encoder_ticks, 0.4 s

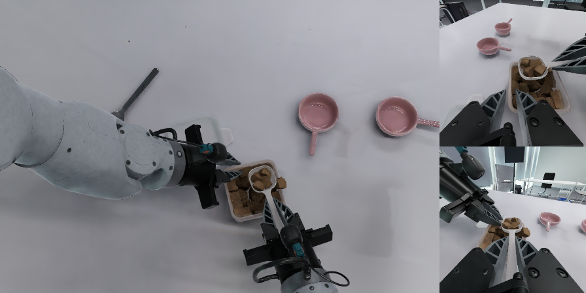R joints -55 -24 -14 -120 48 -21 -47, 335 -130 79, 85 33 -41, 37 -93 3, 9. L joints 170 88 -108 -92 -110 -25 -1, 397 -64 46, 24 -67 -70, -94 -33 0, 16. Camera 127 -64 978, 32 3 -95, 10 -99 0
1419,1780,1889,685,2599,1813,1510,9,3984,3048,816,1000,802,1761,2033,16

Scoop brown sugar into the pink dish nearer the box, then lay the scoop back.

1526,1838,1952,848,2847,1804,1899,0,3976,3076,843,1005,762,1738,2013,17
